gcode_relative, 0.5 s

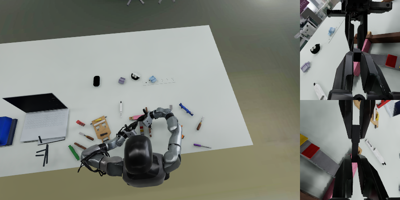R 292 26 66, -8 84 -53, 64 45 62, 7. L 261 48 82, 69 -68 -24, -65 -44 -62, 9. Camera 24 -35 1083, 38 -3 -93, -7 -100 0

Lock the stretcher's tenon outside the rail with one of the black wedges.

T1 G91 G1 X-0.6 Y-0.1 Z0.0 A-0.4 B0.2 C-0.1 S18.6
T2 G91 G1 X-1.2 Y-0.6 Z-1.6 A0.3 B0.4 C-0.2 S0.0
